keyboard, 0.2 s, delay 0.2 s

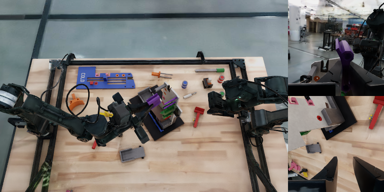R 246 822 321, -58 82 2, 82 58 -3, 19. L 10 717 306, 83 -11 54, 53 -10 -84, 7. Camera 1041, -1 90 43, 100 1 0

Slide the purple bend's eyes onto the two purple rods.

L> d1 f8 s1 j1 x7
